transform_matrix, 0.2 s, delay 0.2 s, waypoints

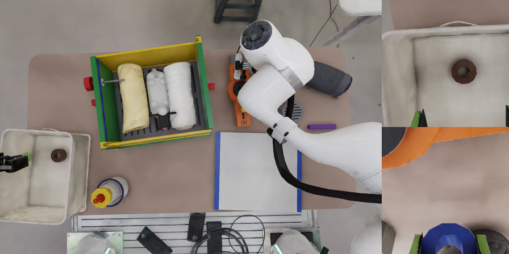R 664 -301 59, -3 -45 -89, 100 -7 0, 49. L 411 479 224, 17 1 -99, -1 -100 -1, 70. Camera 451 -5 845, 6 1 -100, -2 -100 -1
right matrix: 0.064 0.997 -0.031 0.664 0.891 -0.071 -0.449 -0.301 -0.450 0.001 -0.893 0.059; gripper: 0.049
left matrix: 0.985 -0.013 0.172 0.411 -0.014 -1.000 0.005 0.479 0.172 -0.008 -0.985 0.224; gripper: 0.070

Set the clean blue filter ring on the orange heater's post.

right matrix: 0.068 0.997 -0.041 0.666 0.888 -0.080 -0.452 -0.301 -0.454 -0.006 -0.891 0.069; gripper: 0.009
left matrix: 0.985 -0.016 0.173 0.412 -0.017 -1.000 0.008 0.480 0.173 -0.011 -0.985 0.224
